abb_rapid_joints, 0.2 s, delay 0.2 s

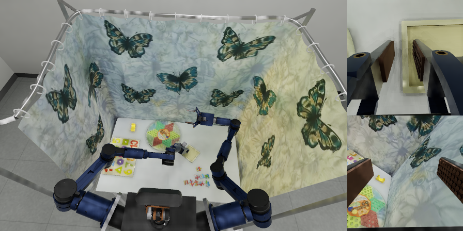R joints 159 -114 -57 24 108 -143, 586 -105 325, 11 99 -2, 75 -7 66, 75. L joints 10 101 -57 -51 49 -63, 492 -123 30, 44 -32 -84, -60 -80 0, 24. Camera -146 -44 1390, 57 2 -82, 6 -100 2
T_ROB_R: MoveAbsJ [159.0,-114.1,-57.3,24.0,108.0,-142.8], vmax, fine, tool0;
T_ROB_R: g_MoveTo 74.6;
T_ROB_L: MoveAbsJ [10.4,101.5,-56.7,-51.4,49.0,-62.5], vmax, fine, tool0;
T_ROB_L: g_MoveTo 23.7;

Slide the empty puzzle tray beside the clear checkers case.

T_ROB_R: MoveAbsJ [158.9,-114.4,-57.4,23.9,108.0,-142.7], vmax, fine, tool0;
T_ROB_R: g_MoveTo 75.3;
T_ROB_L: MoveAbsJ [10.8,101.4,-56.6,-51.0,48.6,-62.3], vmax, fine, tool0;
T_ROB_L: g_MoveTo 22.3;
